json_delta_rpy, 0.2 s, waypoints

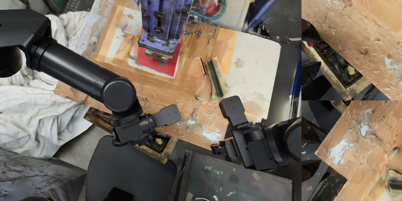R 301 -266 63, -1 0 -100, 62 -79 -1, 31. L 245 8 16, 0 0 -100, -73 -68 0, 39. Camera 227 -41 760, 18 6 -98, 36 -93 1

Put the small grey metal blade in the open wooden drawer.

{"right": {"position": {"x": -0.2, "y": 0.1, "z": 0.0}, "grip": 0.31}, "left": {"position": {"x": 2.0, "y": -1.4, "z": 1.7}, "rotation": {"roll": -0.1, "pitch": 0.0, "yaw": -0.1}}}
